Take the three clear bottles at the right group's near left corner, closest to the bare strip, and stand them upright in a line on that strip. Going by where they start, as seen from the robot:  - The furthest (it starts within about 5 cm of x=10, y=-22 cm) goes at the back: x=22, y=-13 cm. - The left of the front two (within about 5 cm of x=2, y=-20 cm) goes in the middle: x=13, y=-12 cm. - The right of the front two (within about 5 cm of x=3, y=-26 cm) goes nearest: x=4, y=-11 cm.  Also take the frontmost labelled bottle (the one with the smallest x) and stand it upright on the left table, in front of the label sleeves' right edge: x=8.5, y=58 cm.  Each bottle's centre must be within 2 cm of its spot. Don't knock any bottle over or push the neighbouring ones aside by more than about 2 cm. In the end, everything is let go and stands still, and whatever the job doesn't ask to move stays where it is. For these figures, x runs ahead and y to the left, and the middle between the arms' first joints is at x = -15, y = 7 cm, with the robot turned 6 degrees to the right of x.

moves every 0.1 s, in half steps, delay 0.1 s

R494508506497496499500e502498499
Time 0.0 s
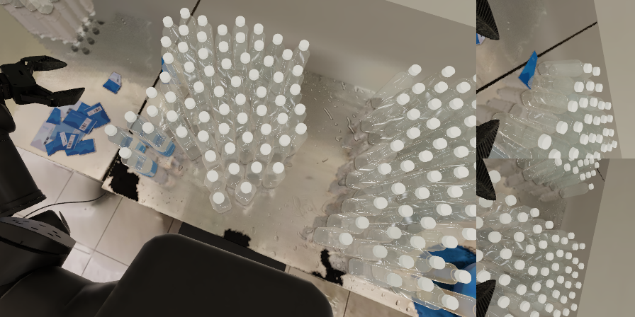C575 R620625235501559581600497501095e572636150 L400662349564558551564496423095e400644245

R479528525491484497500e508494498
R454554548482468495500e513490496
R430580559477456494500e519486494
R406598561475446493500e518484490
R384610553474442496500e518482490
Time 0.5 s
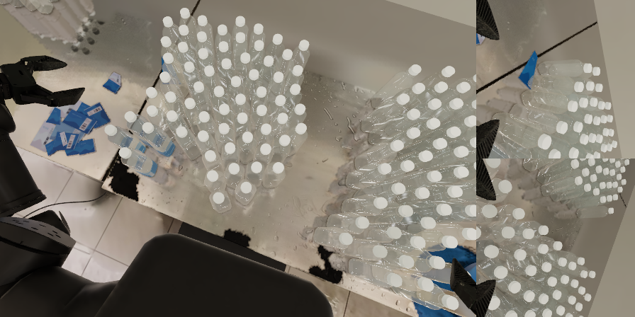C575 R610636245486569571597493525095e575634150 L400662349564558551564496423095e400644245

R375610537477442499500e518482490
R378598519482448501500e514484490
R397578505486458502500e510486493
R432550498490474503500e507490496
R472524496494490502500e504496499
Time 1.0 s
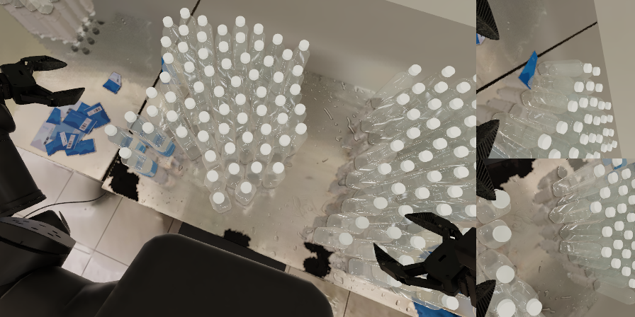C575 R583658252461578549577499564095e578631148 L400662349564558551564496423095e400644245

R495508497
R500502500
hold
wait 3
R500508500500500500460
R501516502500500500460
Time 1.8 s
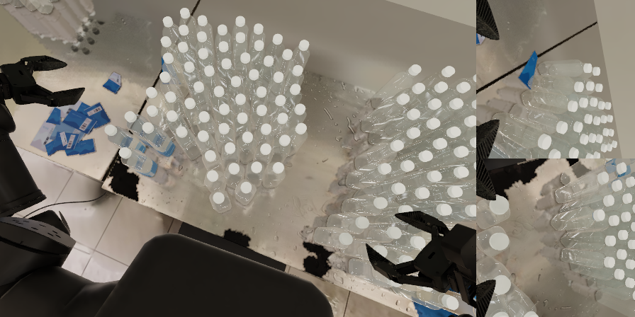C575 R581660252460579546575500566093e579630147 L400662349564558551564496423095e400644245

R499522503501500502460
R499524503501500502466
R497524503500500500482e503490491
R497524503500500500490e506488492
R494524500
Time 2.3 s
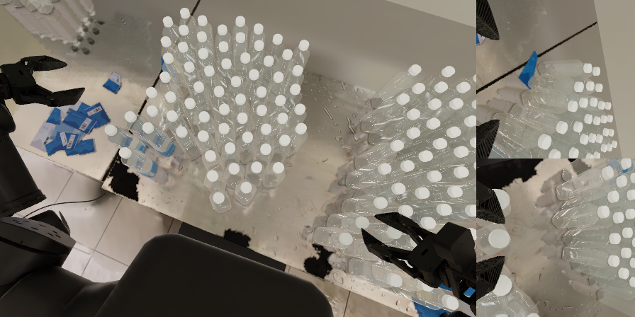C575 R581665253460579547576499566043e578630147 L400662349564558551564496423095e400644245

R494524502
R495522504
R495520504
R496512501500500500460
R498506501500500500460
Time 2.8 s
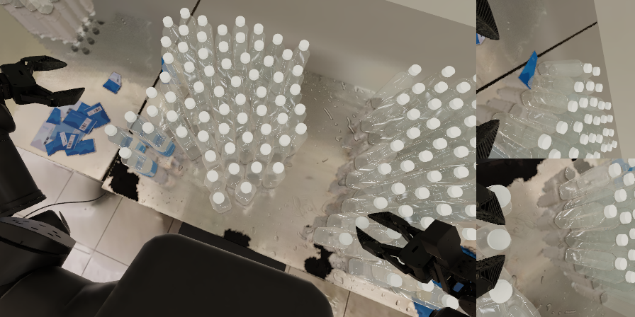C575 R580670254460579546575500566036e578630146 L400662349564558551564496423095e400644245

R500504500500500500470
R500504500500500500475
R500502500498502501475
R499502498498502501475
R497494503
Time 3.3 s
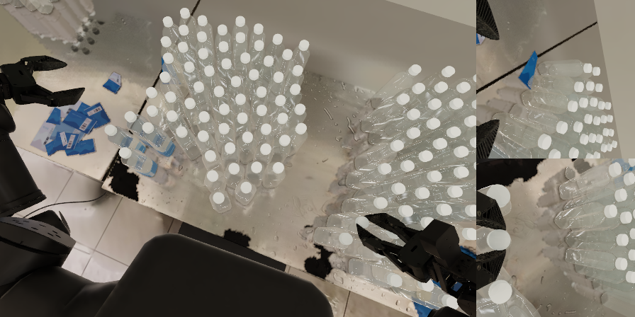C575 R580670254460579546575500566027e578630146 L400662349564558551564496423095e400644245

R495486506
R493478513
R489472520
R488472523
R490480516
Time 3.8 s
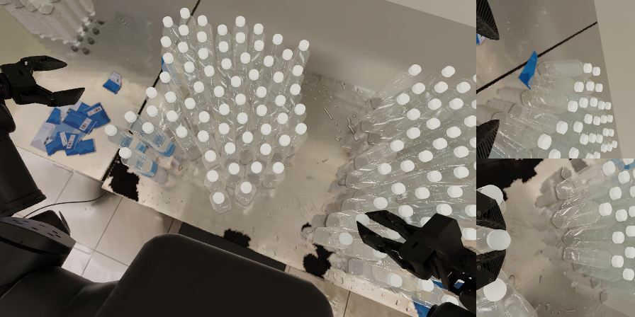C575 R579668256460579546576501565027e581630149 L400662349564558551564496423095e400644245

R492480515
R489478518
R488472523
R491478518
R493478517
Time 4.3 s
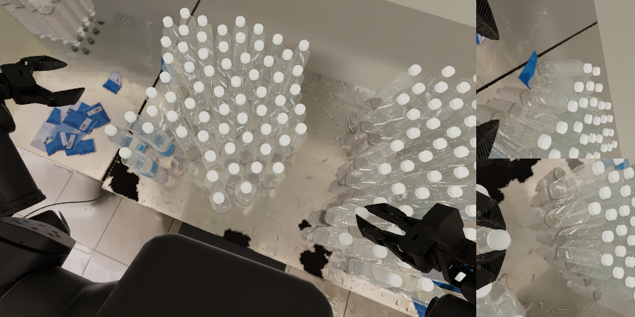C575 R577663260460579546576501565027e585630153 L400662349564558551564496423095e400644245

R489478518
R492480515
R496488508
R499494503
R498496501
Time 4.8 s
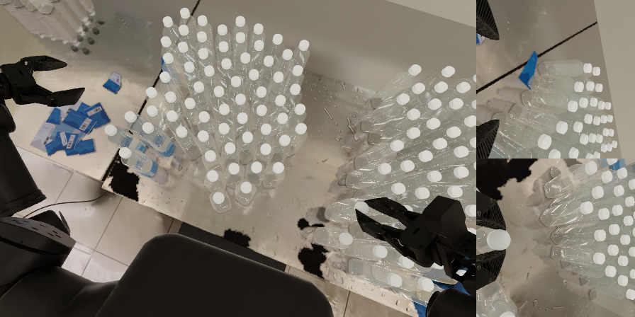C575 R576660262460579546576500565027e588631158 L400662349564558551564496423095e400644245

R498496501
R498496501
R498496501
R498496501
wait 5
R497502509503500501490e500504506
R489510531503498503490e504514526
R476520558502498506490e509524556
R464524580502496506490e516528579
R458524593501494504490e518524593
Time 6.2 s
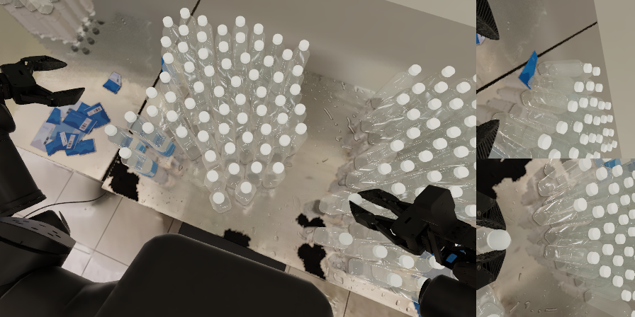C575 R572663269457578546575502566027e589633163 L400662349564558551564496423095e400644245

R458524593502492499490e520518598
R461520585501492496490e518510591
R470516566498492494490e515504577
R482508543500494494490e510500551
R494502521e505500522
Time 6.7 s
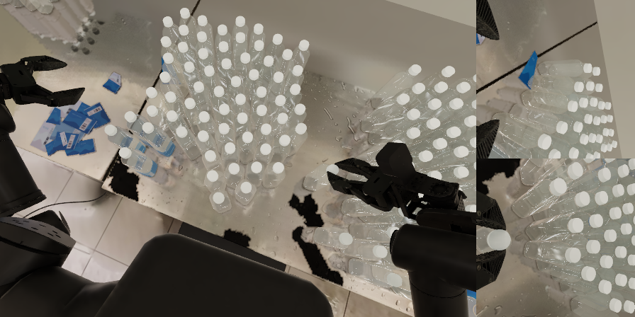C575 R564669287456579543571501571027e593636182 L400662349564558551564496423095e400644245

R498500507
hold
hold
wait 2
R501506502
R501512502
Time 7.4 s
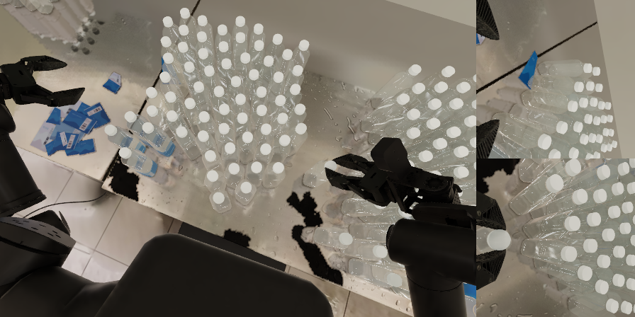C575 R563669289456579543570500571027e593636185 L400662349564558551564496423095e400644245

R500510500500500500515
R499508498498500501515
R499504498500500500513
R499504498500500500506
R499504498
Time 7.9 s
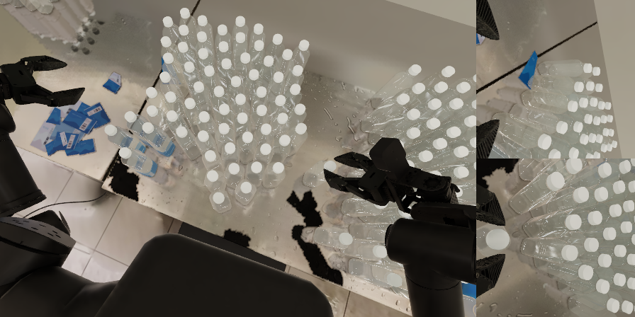C575 R563670290457579544570499571039e593636185 L400662349564558551564496423095e400644245

hold
R505496494
R508488491
R511482488
R511478488
